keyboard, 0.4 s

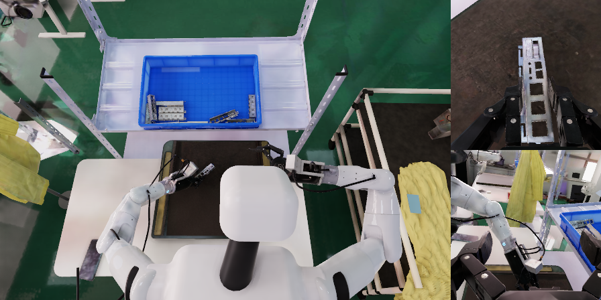R 68 866 346, -98 9 16, 15 -16 98, 94. L -111 1328 479, 55 67 49, 66 1 -75, 27. Camera 1414, 0 91 42, 100 0 0

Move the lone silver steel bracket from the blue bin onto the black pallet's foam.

L> f17 w1 x27
